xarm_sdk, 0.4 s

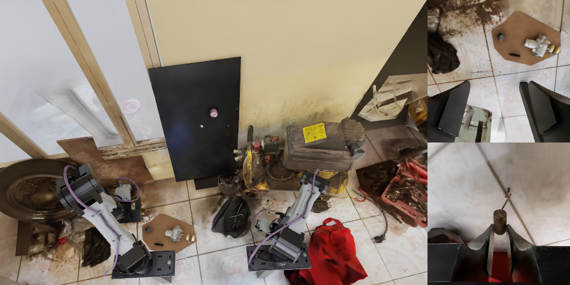R 146 -335 72, 5 18 -98, 94 -34 -2, 18. L 216 354 324, 41 -1 -91, -1 -100 1, 86. Camera -148 -25 1443, 54 -1 -84, -5 -100 -2
right.set_servo_cartesian([146.3, -335.0, 72.2, -179.0, -10.5, 69.8])
right.set_gripper_position(173)
left.set_servo_cartesian([215.6, 353.9, 323.8, 179.5, -24.0, -0.2])
left.set_gripper_position(843)

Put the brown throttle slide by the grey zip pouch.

right.set_servo_cartesian([142.2, -333.3, 72.4, -180.1, -10.4, 70.0])
right.set_gripper_position(0)
left.set_servo_cartesian([215.7, 353.7, 323.8, 179.4, -24.1, -0.2])
left.set_gripper_position(850)
